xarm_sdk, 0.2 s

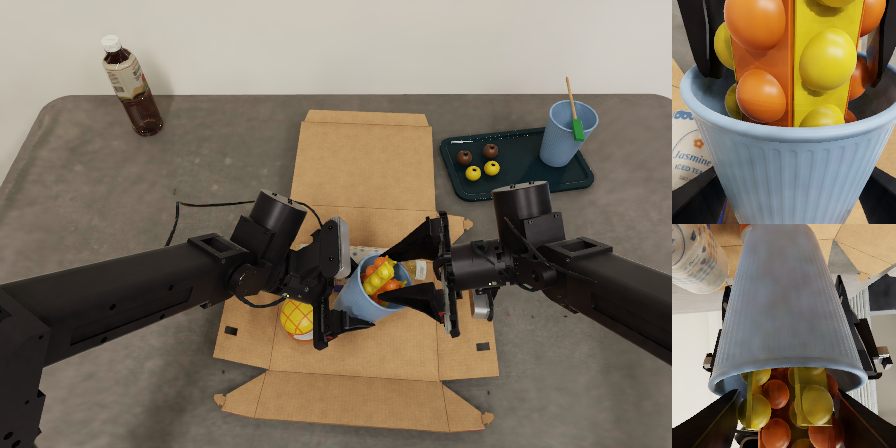R 304 -57 166, 3 94 -34, -99 6 9, 54. L 303 -30 101, 3 -79 -62, -100 -4 1, 69. Camera 1 -4 718, 57 2 -82, 1 -100 -1
right.set_servo_cartesian([303.5, -57.3, 166.4, 165.8, 69.5, -106.9])
right.set_gripper_position(520)
left.set_servo_cartesian([302.6, -30.1, 100.5, 179.5, -51.9, -87.3])
left.set_gripper_position(666)

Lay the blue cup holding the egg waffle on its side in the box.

right.set_gripper_position(409)
left.set_servo_cartesian([302.6, -30.2, 100.6, 179.5, -51.9, -87.3])
left.set_gripper_position(537)
